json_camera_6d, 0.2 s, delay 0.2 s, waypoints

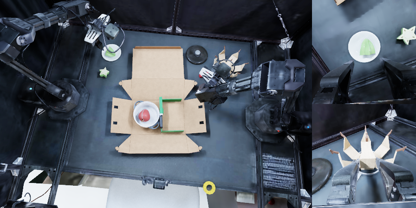R 324 -167 931, 63 -60 50, 75 64 -18, 33. L -241 -288 932, 16 35 92, -45 86 -25, 57. Camera 897, 1 -29 -96
{"right": {"position": [0.324, -0.167, 0.931], "rotation": [0.214, -0.489, -0.845, 0.749, 0.637, -0.179], "gripper": 0.033}, "left": {"position": [-0.241, -0.288, 0.932], "rotation": [0.880, 0.374, -0.294, -0.448, 0.858, -0.251], "gripper": 0.057}}

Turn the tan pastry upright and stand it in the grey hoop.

{"right": {"position": [0.324, -0.166, 0.941], "rotation": [0.197, -0.492, -0.848, 0.758, 0.625, -0.187], "gripper": 0.000}, "left": {"position": [-0.240, -0.288, 0.932], "rotation": [0.881, 0.370, -0.295, -0.444, 0.862, -0.243], "gripper": 0.057}}
